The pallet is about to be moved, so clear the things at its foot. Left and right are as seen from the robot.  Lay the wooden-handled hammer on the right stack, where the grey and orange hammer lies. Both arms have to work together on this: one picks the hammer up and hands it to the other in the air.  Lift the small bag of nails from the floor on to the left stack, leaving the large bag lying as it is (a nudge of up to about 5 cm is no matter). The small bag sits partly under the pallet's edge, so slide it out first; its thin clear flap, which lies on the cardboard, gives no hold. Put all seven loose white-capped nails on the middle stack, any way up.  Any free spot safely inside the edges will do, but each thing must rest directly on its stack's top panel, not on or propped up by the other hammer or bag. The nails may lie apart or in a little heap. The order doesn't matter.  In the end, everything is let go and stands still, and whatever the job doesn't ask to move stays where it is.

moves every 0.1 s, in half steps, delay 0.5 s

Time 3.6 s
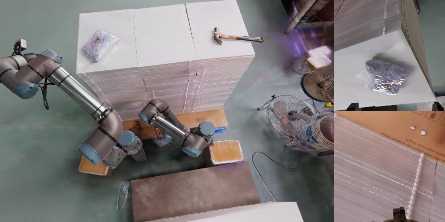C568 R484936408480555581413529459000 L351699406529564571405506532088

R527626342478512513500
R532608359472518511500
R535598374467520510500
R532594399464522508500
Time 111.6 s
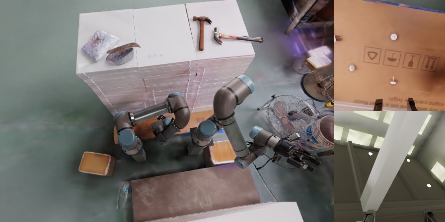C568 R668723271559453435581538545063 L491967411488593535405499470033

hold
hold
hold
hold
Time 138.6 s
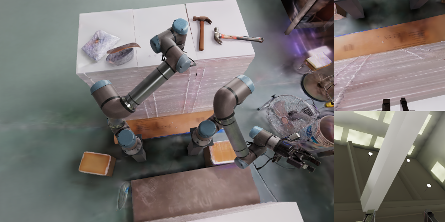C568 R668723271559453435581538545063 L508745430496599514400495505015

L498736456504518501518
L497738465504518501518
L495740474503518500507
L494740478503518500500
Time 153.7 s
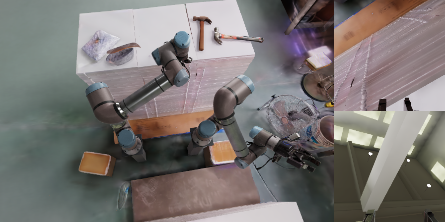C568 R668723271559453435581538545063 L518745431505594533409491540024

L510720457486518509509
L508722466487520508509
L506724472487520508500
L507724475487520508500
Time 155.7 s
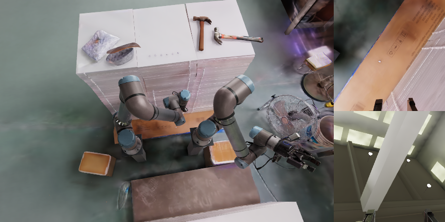C568 R668723271559453435581538545063 L524873406495599510433490574033

L498726493494520498500
L498726493494520498500
L498724493494522498500
L498722493492522497500
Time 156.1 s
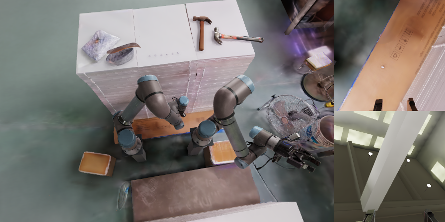C568 R668723271559453435581538545063 L523900405495600507440492580033

L498710493495520496500
L496700495495520496500
L496680495495518496500
L497662498495516496500
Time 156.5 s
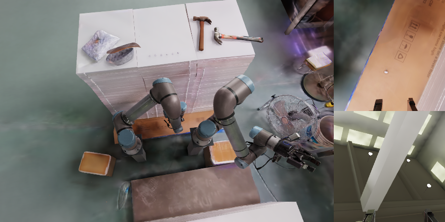C568 R668723271559453435581538545063 L523927405496600504448495585033

L497638498497514498500
L498620499497510498500
L498584499500508497500
L500554500
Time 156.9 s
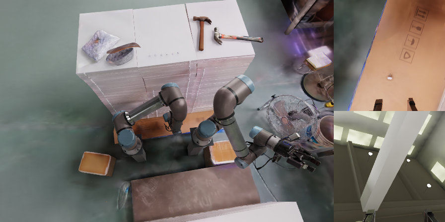C568 R668723271559453435581538545063 L523949404498600502454497589033

L500530500
L500516500
L500508500
L502504501
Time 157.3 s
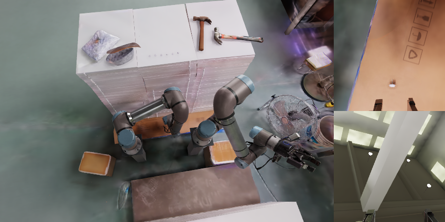C568 R668723271559453435581538545063 L523970404499600500461499592033

hold
hold
hold
hold
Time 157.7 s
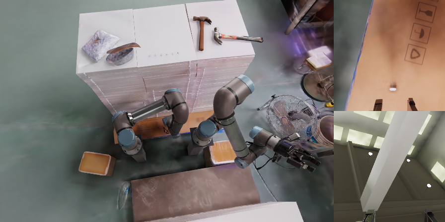C568 R668723271559453435581538545063 L523975404500600500462500593033

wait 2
L498514499
L497526498
L498546496
L498560496
L500568497
L500570497
L500564497
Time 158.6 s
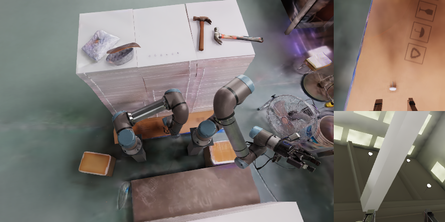C568 R668723271559453435581538545063 L523975404500600501462499593033

L501558498
L501546498
L501536498
L501524498
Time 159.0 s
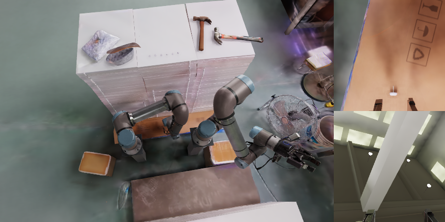C568 R668723271559453435581538545063 L522982403500600500462499593033

L501516498
L501508498499500502468
L501504498499500502468
L500502497499500502468
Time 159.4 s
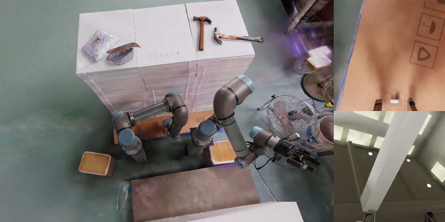C568 R668723271559453435581538545063 L522989403500600501462499593033

hold
L501502498498500499480
L500500500498500499490
L498492499498500503490
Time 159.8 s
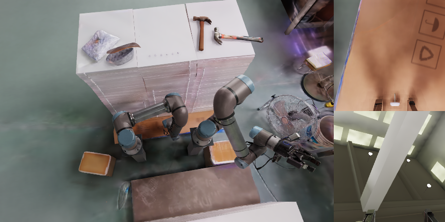C568 R668723271559453435581538545063 L522991403500600500462499593033

L494484501496500509490
L489472502494500518490
L486458502490500523490
L479446504487500533490
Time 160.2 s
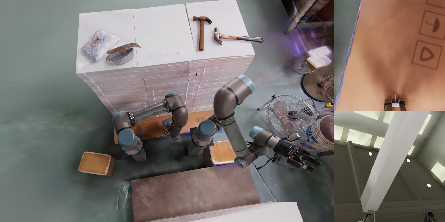C568 R668723271559453435581538545063 L522991403499600500462500593010

L472436504484500538490
L459426504483500545490
L451418505480500550490
L439412504479500554490
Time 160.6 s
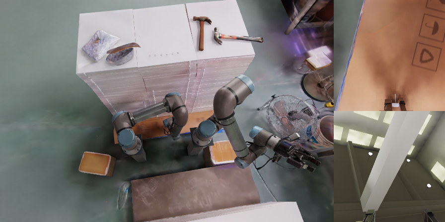C568 R668723271559453435581538545063 L522990403496600498462500593010

L430406503479500557490
L426404502481500558490
L422402501481500558490
L426404499485500556490
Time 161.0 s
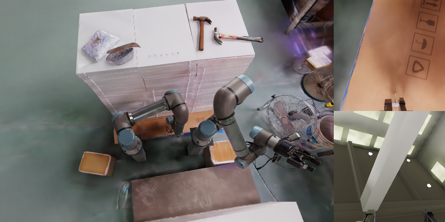C568 R668723271559453435581538545063 L518983403481598492462500593010

L428406498486502555490
L435410496488502549490
L442416497491502546490
L458436499494502531490
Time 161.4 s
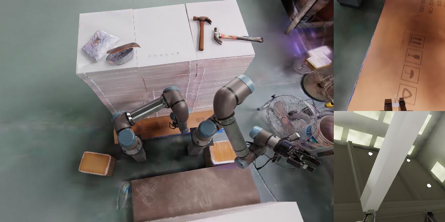C568 R668723271559453435581538545063 L511975403461591484462500592010

L474456501497500520490
L486474502499500512490
L496486502
L500492503
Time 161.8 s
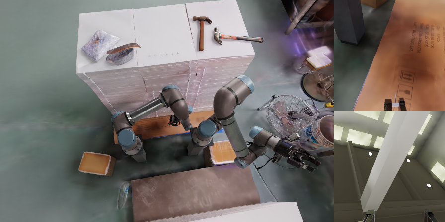C568 R668723271559453435581538545063 L501963402439576478463497593010

L502494504
L503496502
hold
hold
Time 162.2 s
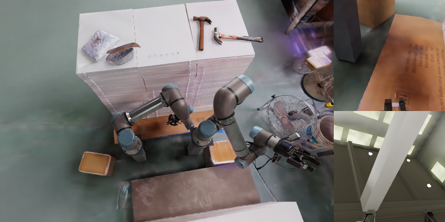C568 R668723271559453435581538545063 L497957402431569477463495593010

hold
hold
hold
L482472497499500512490
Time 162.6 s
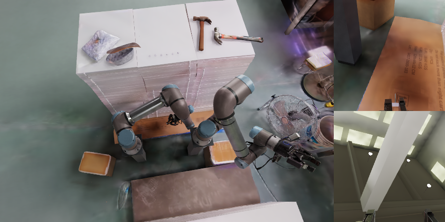C568 R668723271559453435581538545063 L497956402430568477463494593010

L468444493498500523490
L447402490496498535490
L437370487497498543490
L431340488499496542490
L427318487500494540490
L432304487504494528490
L438294489507494518490
L447290487511494506490
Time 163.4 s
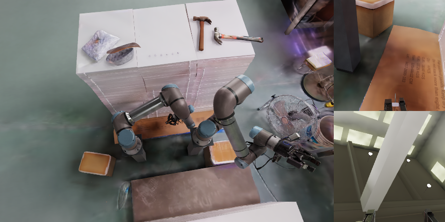C568 R668723271559453435581538545063 L494950401426562476464492593010

L456286489512494497490
L466284489516494489490
L473284492518494483490
L485284494520494480490
